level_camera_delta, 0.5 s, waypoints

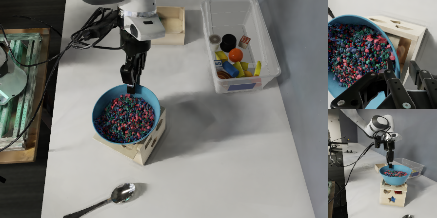R -80 695 426, -9 90 -42, 26 43 86, 30. Camera 884, 0 89 46, 100 0 0

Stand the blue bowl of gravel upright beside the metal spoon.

R507504493498499499499
